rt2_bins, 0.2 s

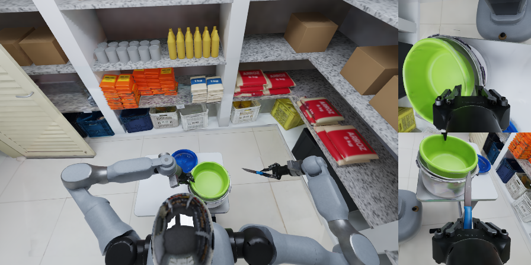R 385 -423 210, 29 60 -75, 96 -19 23, 19. L 364 -1 181, 6 -39 -92, -13 91 -39, 32. Camera -75 -36 1205, 63 -2 -78, -6 -100 -2

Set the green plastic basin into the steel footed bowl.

0 128 128 128 128 128 128 255 127 132 137 128 128 128 171
